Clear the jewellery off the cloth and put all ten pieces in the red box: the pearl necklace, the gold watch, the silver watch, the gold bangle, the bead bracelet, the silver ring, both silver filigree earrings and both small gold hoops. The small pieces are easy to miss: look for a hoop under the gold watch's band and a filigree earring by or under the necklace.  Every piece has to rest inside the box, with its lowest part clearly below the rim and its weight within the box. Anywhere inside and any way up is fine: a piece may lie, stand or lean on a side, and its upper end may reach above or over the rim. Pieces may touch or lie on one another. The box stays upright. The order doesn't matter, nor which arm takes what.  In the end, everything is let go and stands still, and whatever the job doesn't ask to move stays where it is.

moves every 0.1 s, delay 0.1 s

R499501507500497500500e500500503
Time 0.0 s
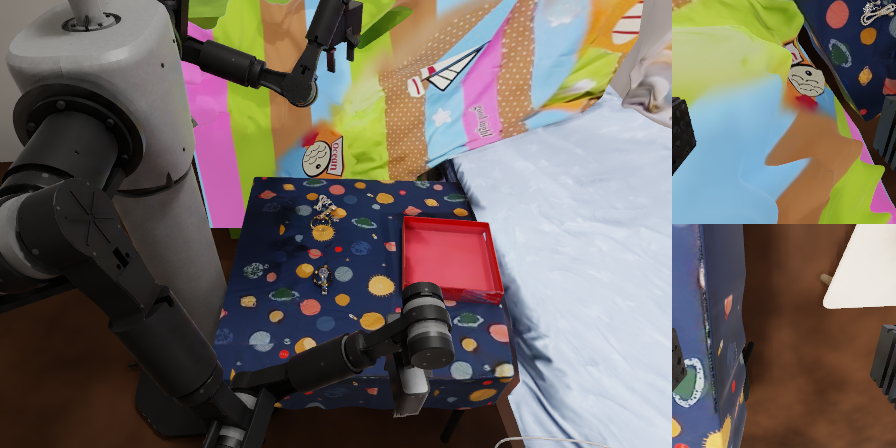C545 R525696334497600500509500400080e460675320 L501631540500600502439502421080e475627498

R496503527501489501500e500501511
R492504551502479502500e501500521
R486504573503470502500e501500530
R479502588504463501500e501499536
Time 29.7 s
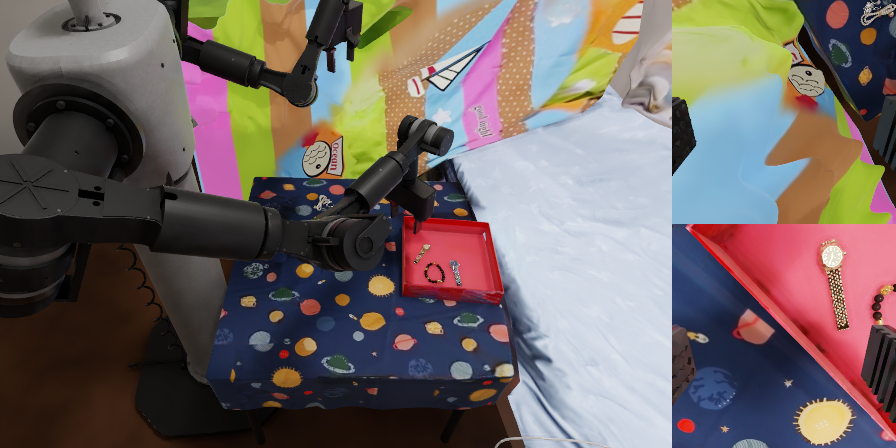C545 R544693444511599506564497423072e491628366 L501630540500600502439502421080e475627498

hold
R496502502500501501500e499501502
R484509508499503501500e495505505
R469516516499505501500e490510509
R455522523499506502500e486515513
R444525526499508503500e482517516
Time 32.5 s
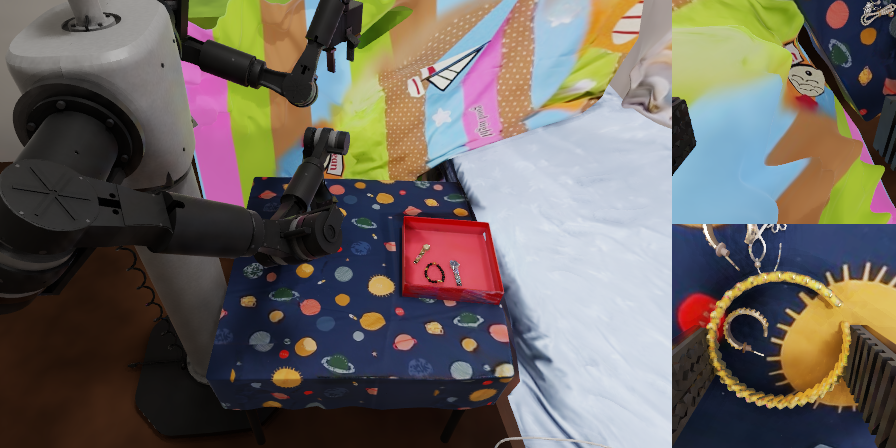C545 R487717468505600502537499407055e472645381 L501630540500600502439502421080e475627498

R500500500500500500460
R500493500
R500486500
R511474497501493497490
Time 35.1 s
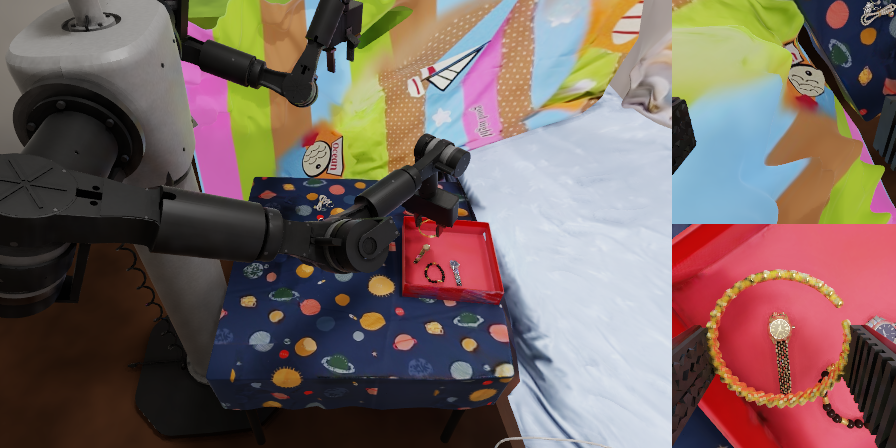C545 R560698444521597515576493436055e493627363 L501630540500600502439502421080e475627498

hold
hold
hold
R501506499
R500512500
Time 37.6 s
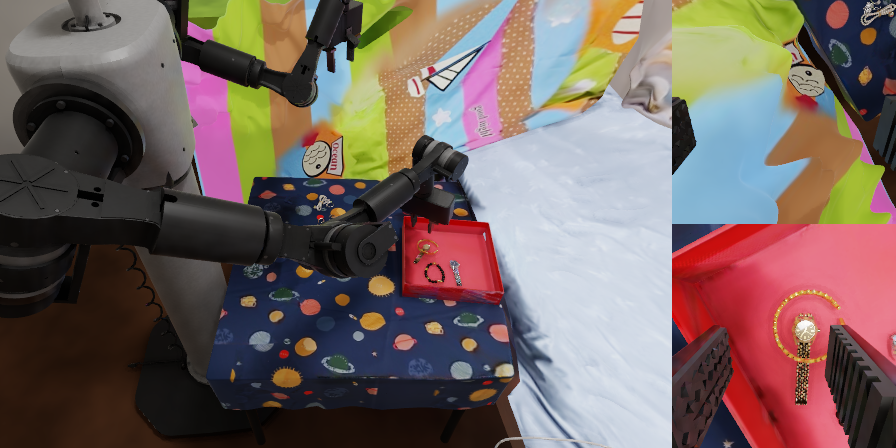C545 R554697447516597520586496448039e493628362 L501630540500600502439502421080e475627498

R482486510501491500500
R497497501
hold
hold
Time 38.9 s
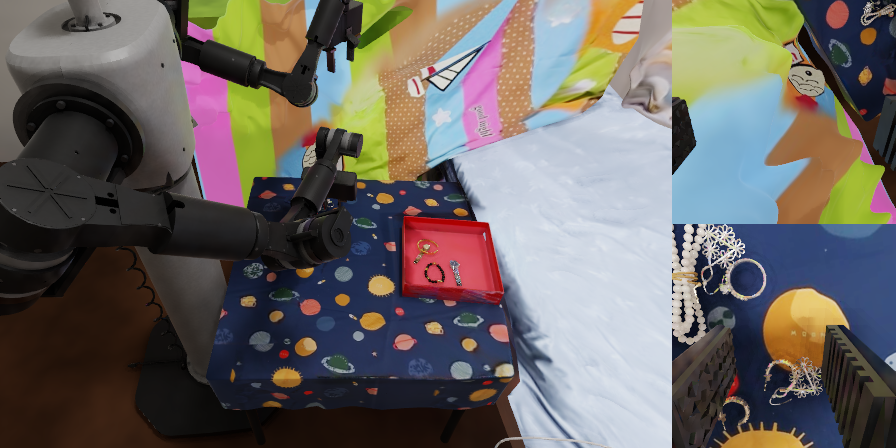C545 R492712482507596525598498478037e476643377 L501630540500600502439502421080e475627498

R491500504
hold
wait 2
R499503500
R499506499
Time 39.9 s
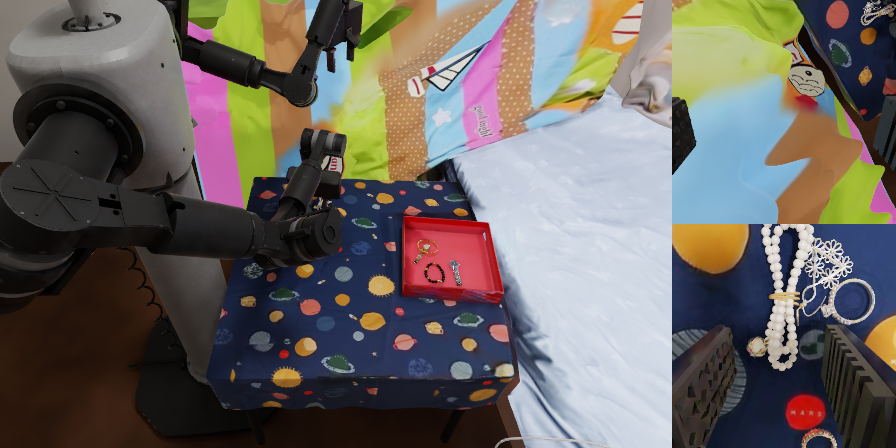C545 R485715485506596527598499481037e472646380 L501630540500600502439502421080e475627498

R500502500500500500463
R500501500500500500463
R500500500500500500481
R500500500500500500489
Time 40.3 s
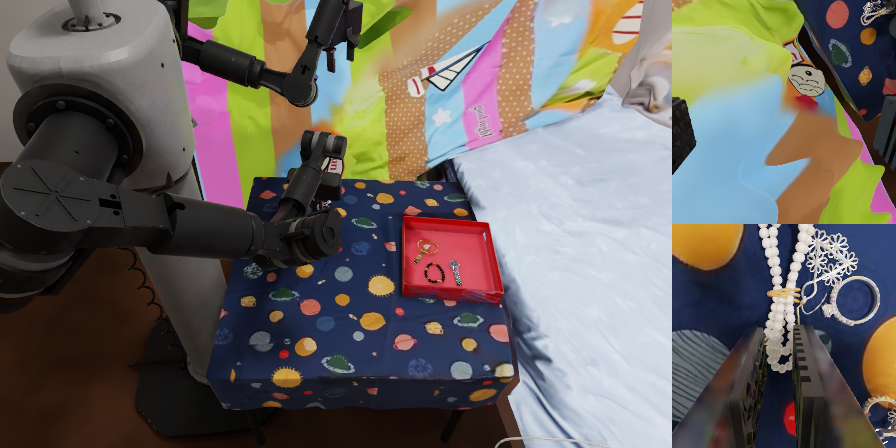C545 R485716486506596527598499480010e471646380 L501630540500600502439502421080e475627498

R500501499500500500493
R500501499500500500494
R500501499500500500495
R500501499
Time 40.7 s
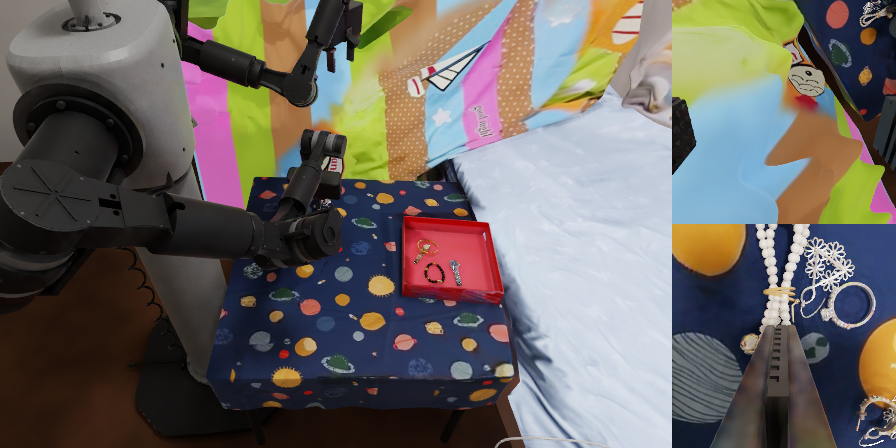C545 R485716486507596527598499481000e472646380 L501630540500600502439502421080e475627498

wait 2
R500493500
R500486500
R503471499
R506458498
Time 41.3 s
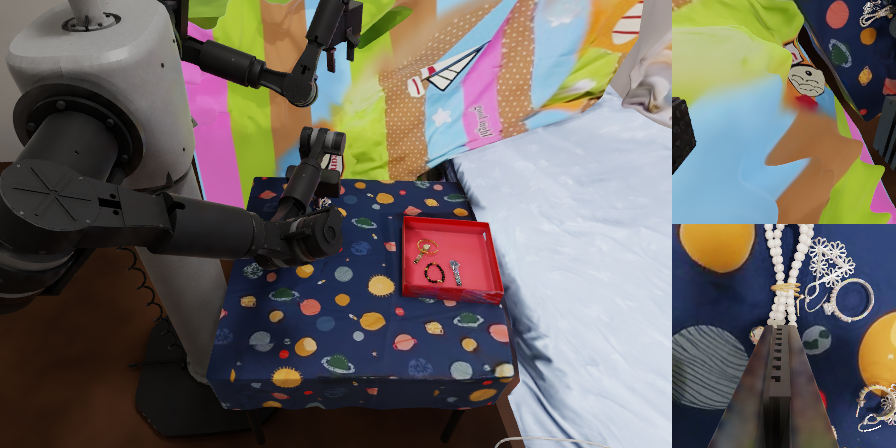C545 R485712485506596526598499481000e473645379 L501630540500600502439502421080e475627498

R522457491501504493500
R537460484501509486500
R540467482500509484500
R537472483500508484500
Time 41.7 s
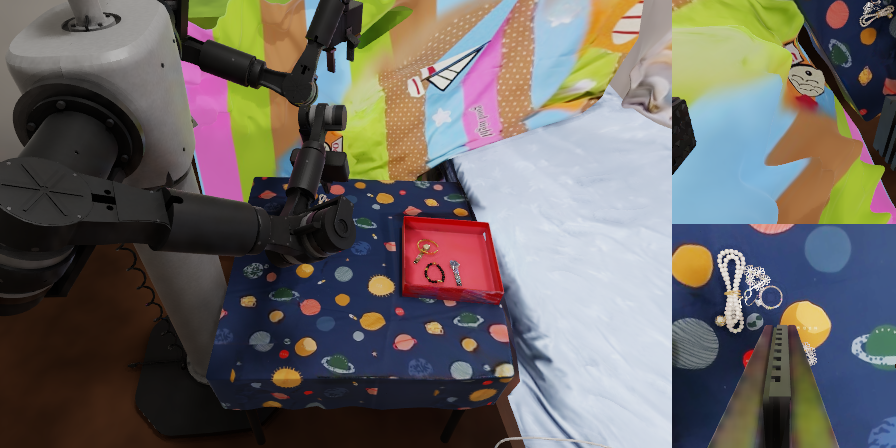C545 R495695480520594526595487472000e479639376 L501630540500600502439502421080e475627498

R521485490500505491500
R505496498
hold
hold
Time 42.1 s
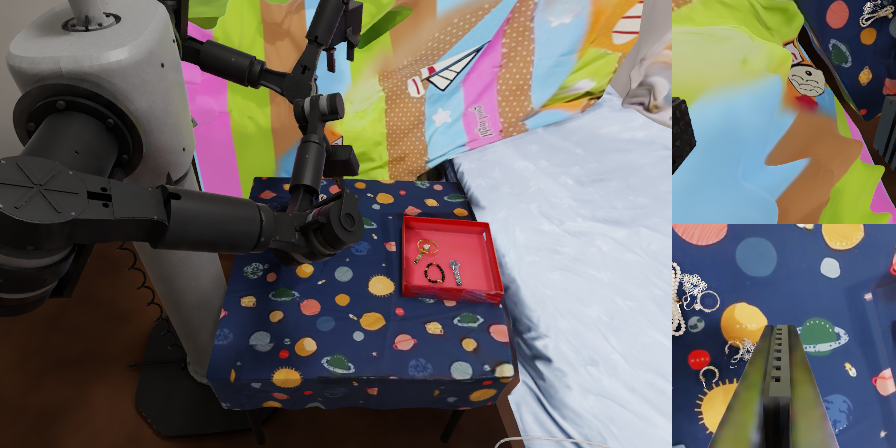C545 R503689477532591524591477466000e483636374 L501630540500600502439502421080e475627498

R500500500500500500532
R500500500500500500532
R500500500500500500519
hold
hold
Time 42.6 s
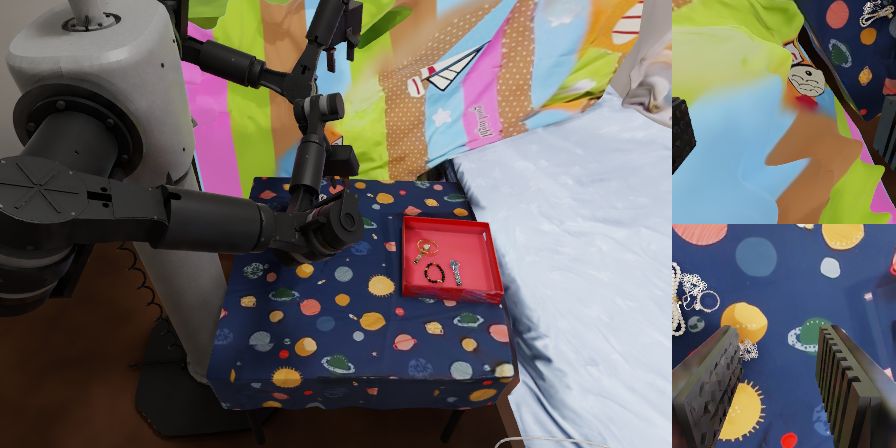C545 R503689477532591524591477466032e482637374 L501630540500600502439502421080e475627498

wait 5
R495507503500497502500e497503501
R483526511499492507500e489511506
R470544519499488513500e480519512
R460552522500487515500e474522515
R459547519501488514500e475520513
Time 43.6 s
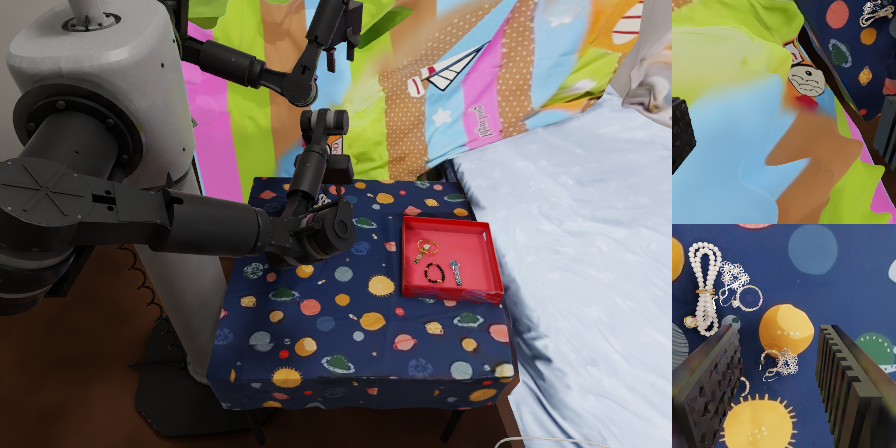C545 R494702482517595527597488480032e478641377 L501630540500600502439502421080e475627498

R470531512501492509500e483512509
R487512505500498504500e492505505
R497502501
hold
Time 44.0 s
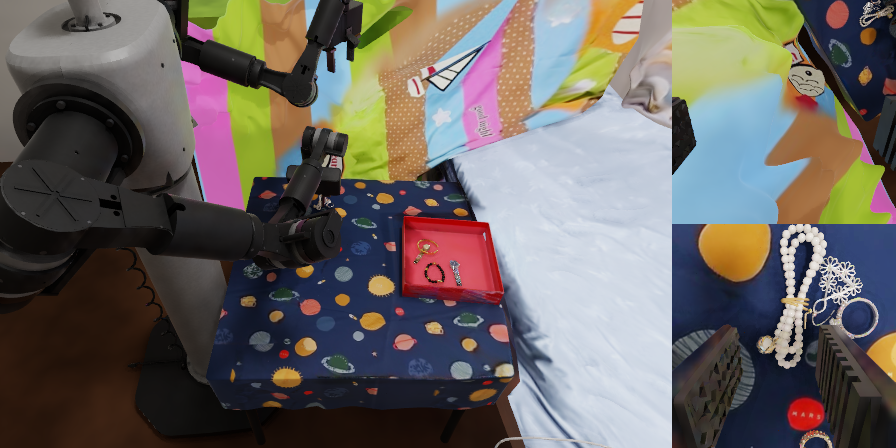C545 R484713487504596529599500489032e471646380 L501630540500600502439502421080e475627498

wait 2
R500501500
R500502500
R500503500
R500503500
R500502500
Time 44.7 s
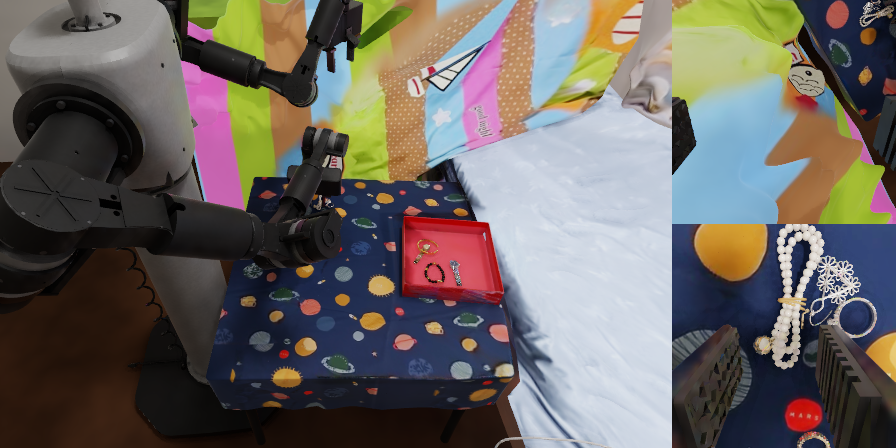C545 R485713487504596528599499489032e471646380 L501630540500600502439502421080e475627498

R500502500
hold
R500502500
R500502500
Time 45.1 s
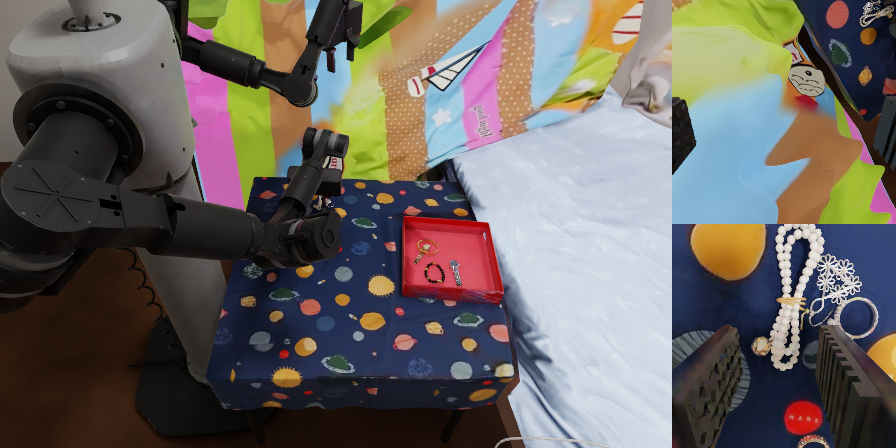C545 R485714487504596528599500489032e471647380 L501630540500600502439502421080e475627498

R500503500
R500503500
R500502500
R500502500
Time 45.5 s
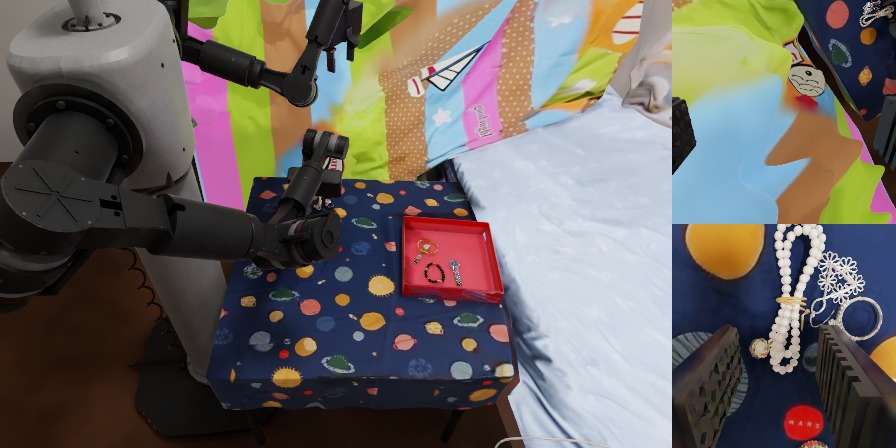C545 R485715487504596528599500489032e471647380 L501630540500600502439502421080e475627498

R500503500
R499503500
R499503500
R500502500
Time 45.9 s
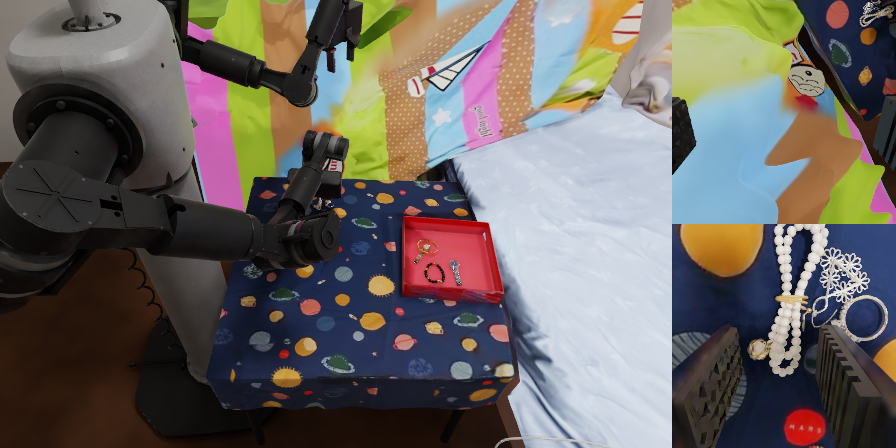C545 R485716487504596528599500489032e470647380 L501630540500600502439502421080e475627498

R500502500
R500503500
R500503500
R500503500
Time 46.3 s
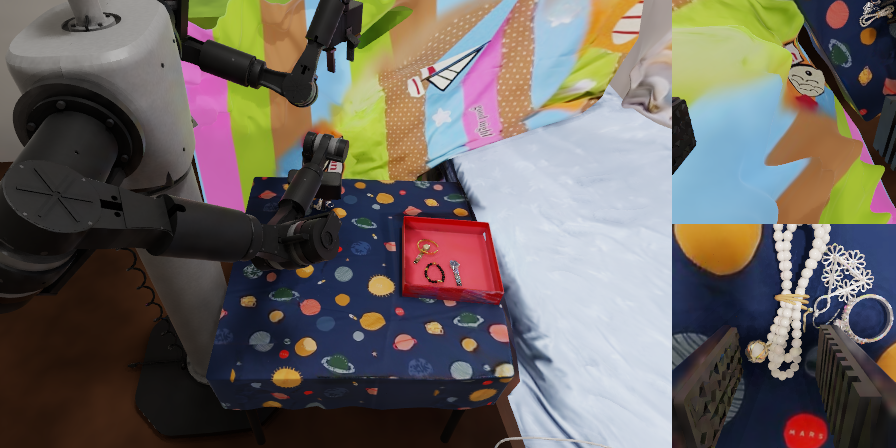C545 R485717487504596528599500489032e470647380 L501630540500600502439502421080e475627498

R500502500
R500500500
hold
R500500500
R500499499
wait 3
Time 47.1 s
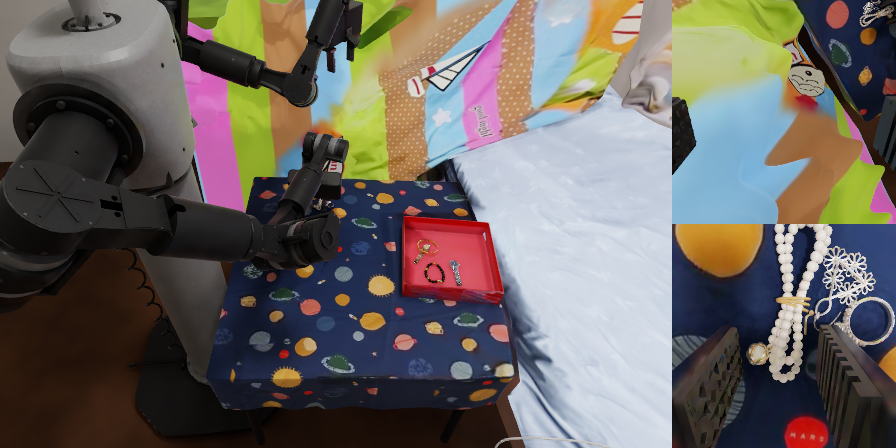C545 R485717487504596529599499489032e470647380 L501630540500600502439502421080e475627498

R500501500
R500501500500500500468
R500500500500500500468
R500500500500500500485
R499500500500500500487
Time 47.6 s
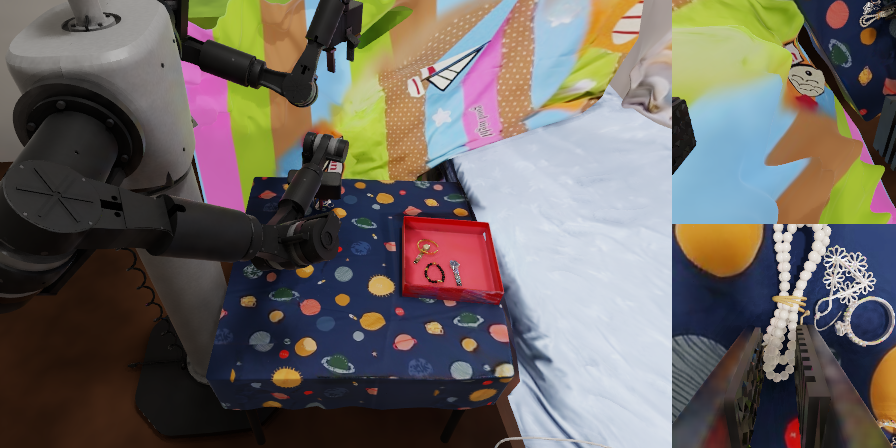C545 R485717487504596529599499489014e470647380 L501630540500600502439502421080e475627498

R500501500500500500487
R500501500500500500487
R499492500
R499484501
R506470499
R512459496
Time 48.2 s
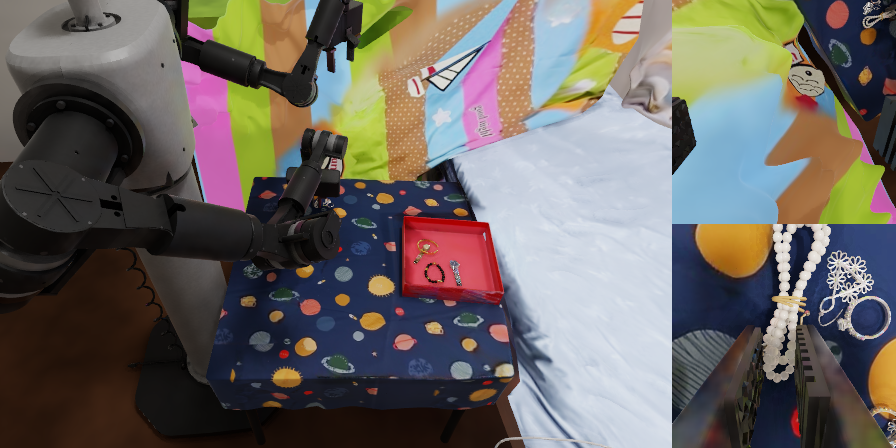C545 R484713486503596528599500490014e471646380 L501630540500600502439502421080e475627498

R529461488501505493490
R542467481500510486490
R542471480500511485490
R538473482500510485490
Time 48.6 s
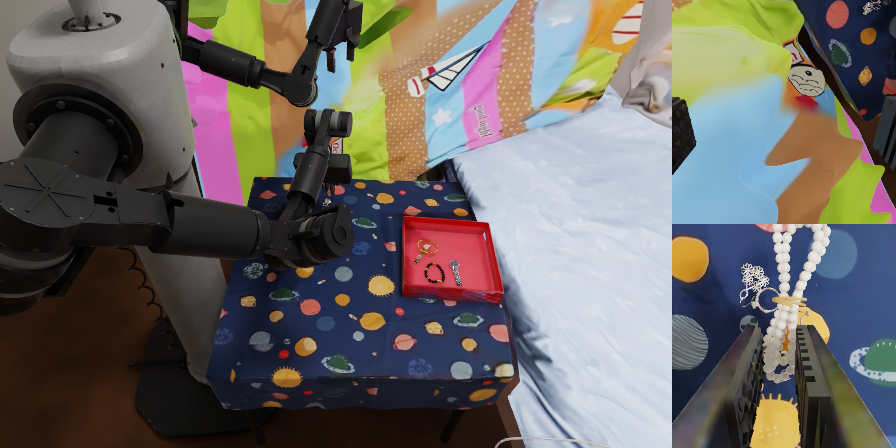C545 R496697481518595527597488479014e478641376 L501630540500600502439502421080e475627498

R521485490500505492490
R505496498e505493498
Re503495500
hold
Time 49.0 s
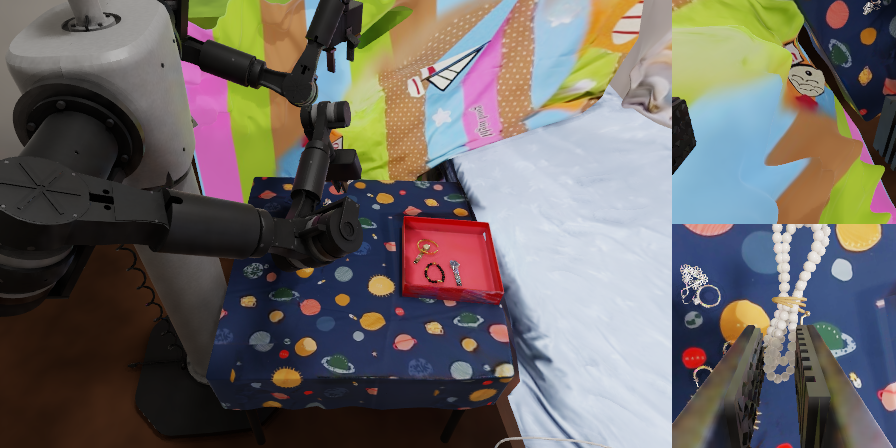C545 R503692477528592526594479473014e482638373 L501630540500600502439502421080e475627498

hold
hold
R509501499e501498500
R531504493499501500490e505497495
R560508483e509495489
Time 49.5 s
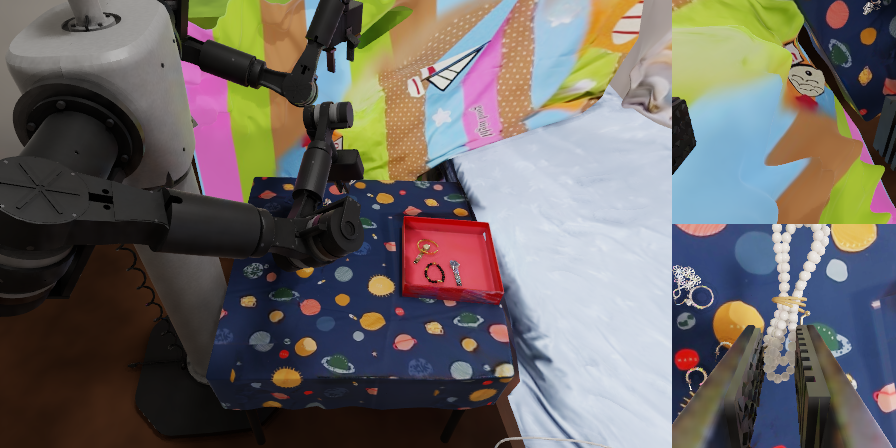C545 R507693476529592526594478473014e483638372 L501630540500600502439502421080e475627498

R583511472499502499490e514493483
R597513459500503498490e516491479
R600512449500503498490e516491477
R595512441500504498490e515490478
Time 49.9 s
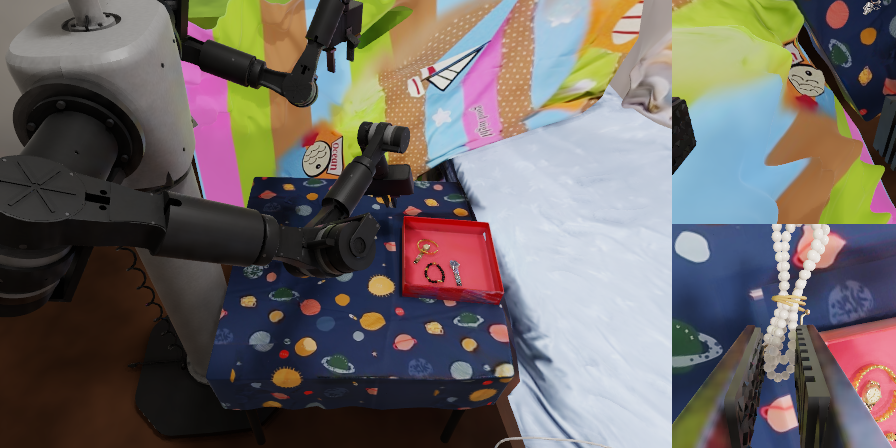C545 R542697464531592525593476473013e488635365 L501630540500600502439502421080e475627498

R581509442500504498490e514490480
R562507450500503498490e510491485
R537504468e506494490
R514501486e503497497
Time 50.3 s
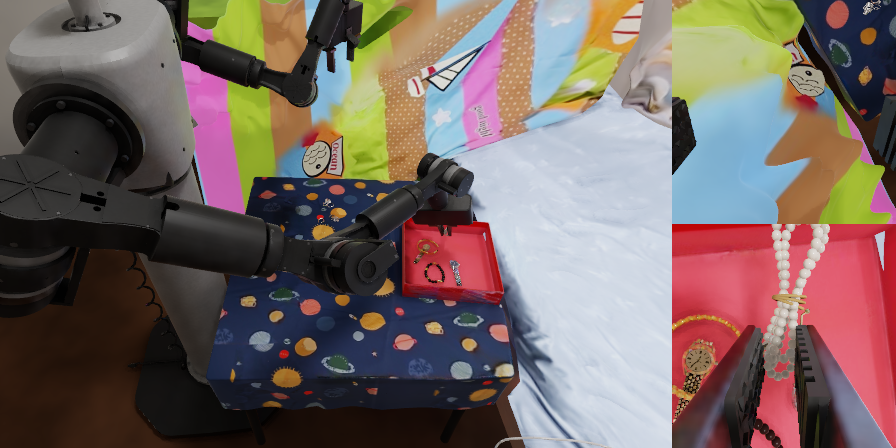C545 R573701442535591524591473470013e493632358 L501630540500600502439502421080e475627498

R503499497
hold
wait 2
R500506500
R500512500
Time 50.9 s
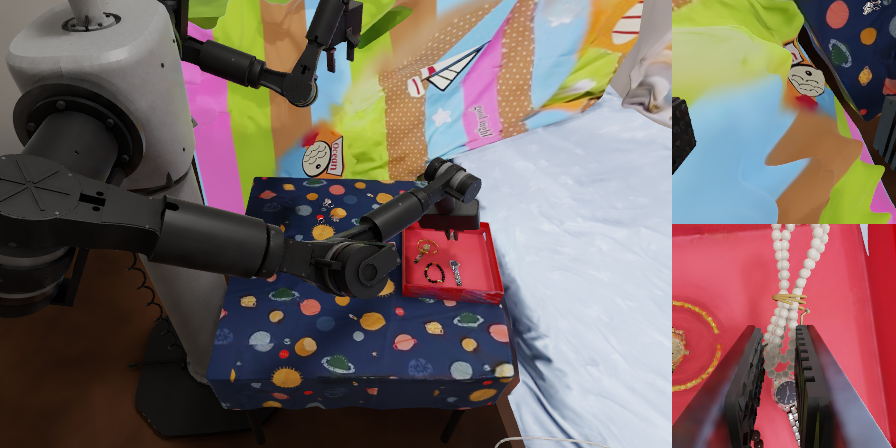C545 R575701440535591524591473469013e493631357 L501630540500600502439502421080e475627498

R499514500
R499515501
R499510500
R498509500
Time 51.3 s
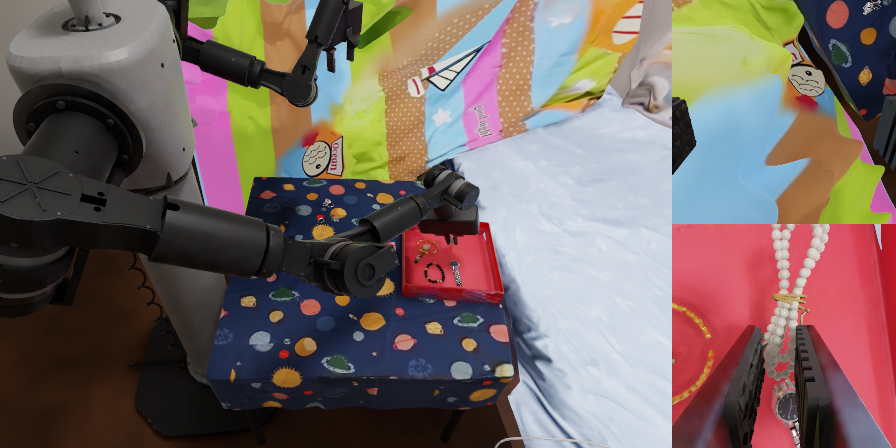C545 R575706440535590524591473469013e492632358 L501630540500600502439502421080e475627498

R500512500
R499515500
R499515501
R499509501
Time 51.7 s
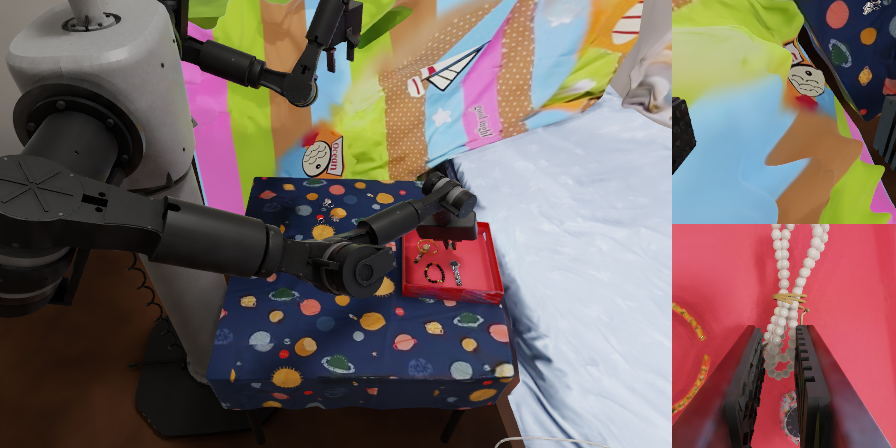C545 R576711440535590524591473469013e492633359 L501630540500600502439502421080e475627498

R499503500500501500514
R500501500500500500512
hold
hold
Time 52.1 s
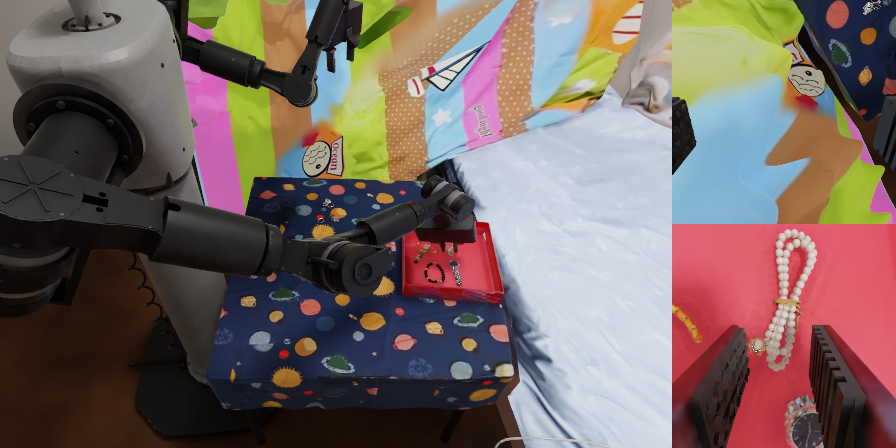C545 R575713440535591524591473469026e491633360 L501630540500600502439502421080e475627498

hold
hold
R500491500
R500482500
R491470504499507504506
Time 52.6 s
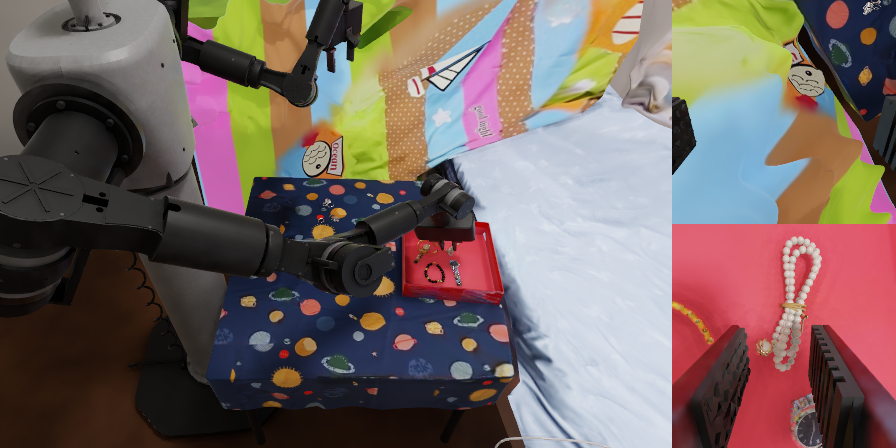C545 R575711440535591524591473469026e491633360 L501630540500600502439502421080e475627498

R482462506498514509506
R471461514499513509500
R461465518499513509500
R461470517499513509500
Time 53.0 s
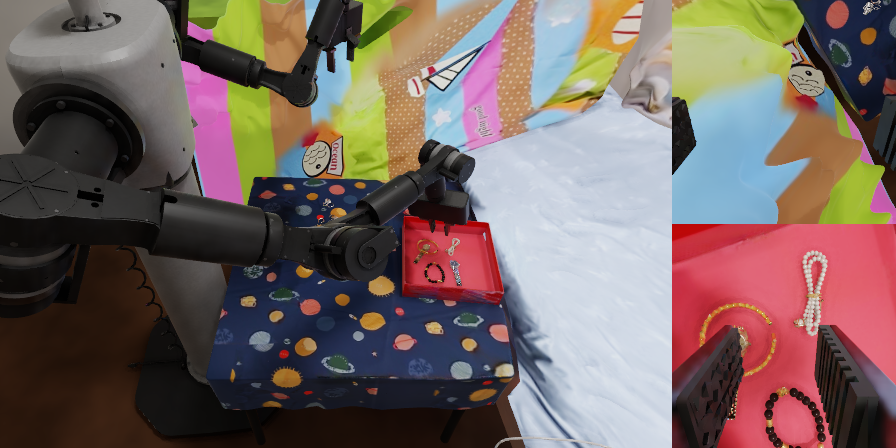C545 R564697443526595516586484451031e493628363 L501630540500600502439502421080e475627498

R464473516499513509500
R480484510500507505500
R496494505
hold
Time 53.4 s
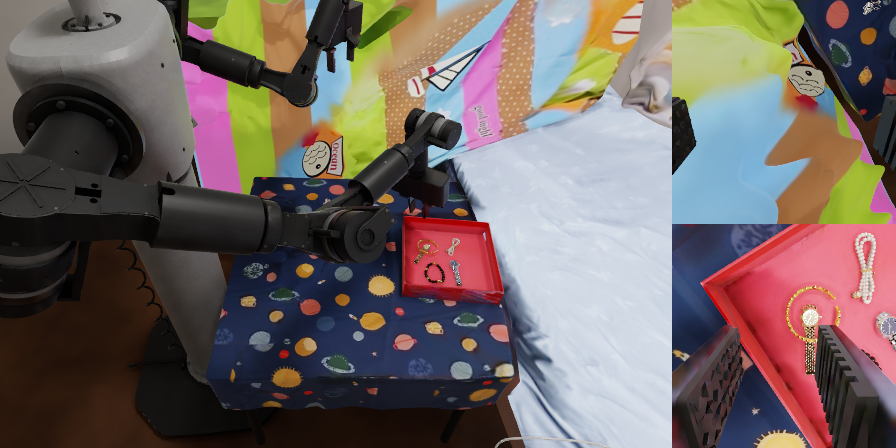C545 R552688448518598512579492440031e492625368 L501630540500600502439502421080e475627498

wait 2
R493505503499501500500e498502503
R476516512499502502500e493509507
R453528523499503503500e486518512
R431537531498504504500e479525516
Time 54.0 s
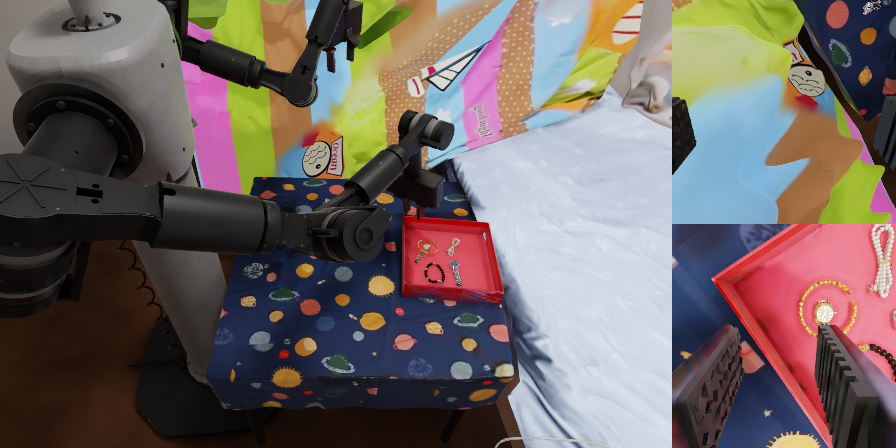C545 R546692451518598510577492437031e490627369 L501630540500600502439502421080e475627498

R416541535498504504500e474528519
R408538536500505504500e472529518
R407532532500504504500e471527517
R415525526500503504500e473522516
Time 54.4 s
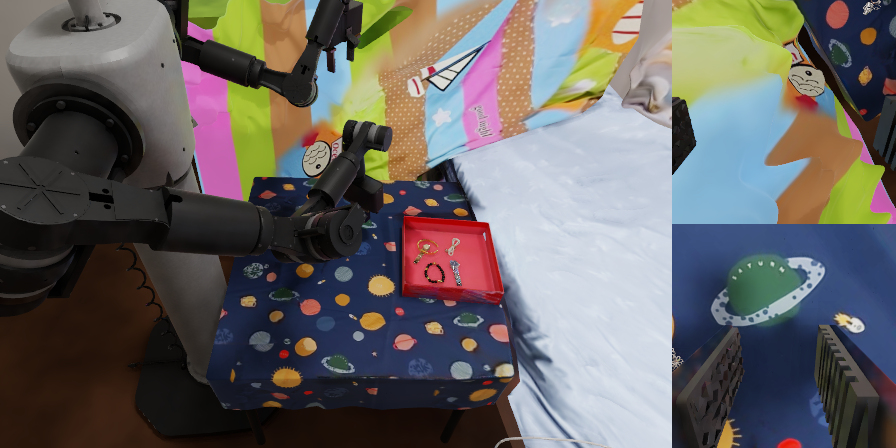C545 R512708465513599508571496430031e480638376 L501630540500600502439502421080e475627498

R432517520501502503500e479516512
R458509512e487510507
R483503505e494504503
R496501501
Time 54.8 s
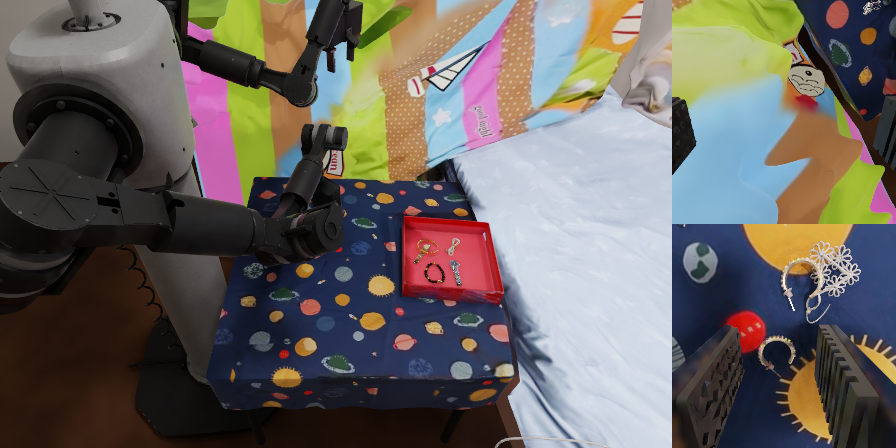C545 R488715472510599508569499428031e473644381 L501630540500600502439502421080e475627498

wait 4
R500501499
R500502498
R500502498
R500502498
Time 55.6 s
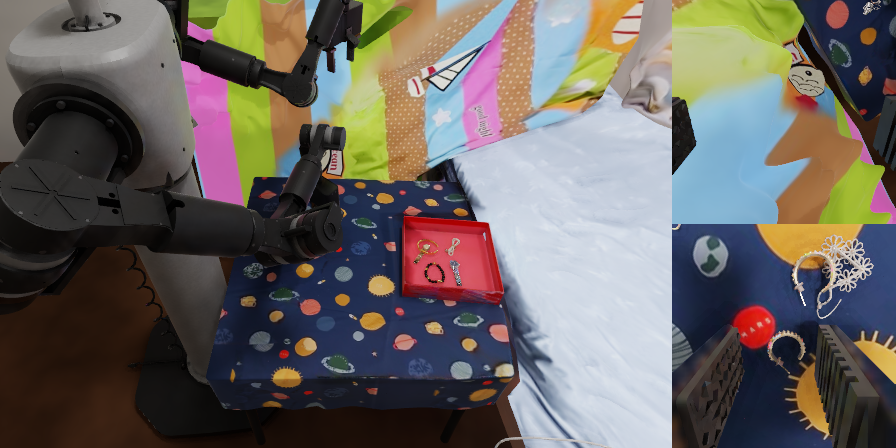C545 R488715473510599508570499428031e472645381 L501630540500600502439502421080e475627498

R500502498
R500501498
R500502499
R501502500
